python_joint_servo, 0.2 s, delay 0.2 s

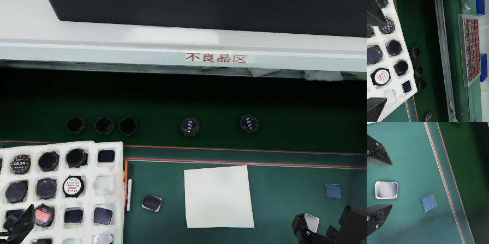R joints 40 -1 -30 -153 -55 76 -34, 239 -345 73, 51 -18 -84, -35 -94 -1, 66. L joints 55 8 45 -159 24 49 -34, 266 331 198, 78 -22 -59, -25 -97 3, 108. Camera 167 -27 878, 38 1 -93, 4 -100 0
right.servo_j([0.701, -0.016, -0.527, -2.669, -0.955, 1.318, -0.594])
right.gripper.move(0.066)
left.servo_j([0.954, 0.131, 0.785, -2.781, 0.414, 0.852, -0.597])
left.gripper.move(0.108)

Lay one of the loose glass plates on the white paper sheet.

right.servo_j([0.735, -0.031, -0.498, -2.616, -1.044, 1.266, -0.716])
right.gripper.move(0.061)
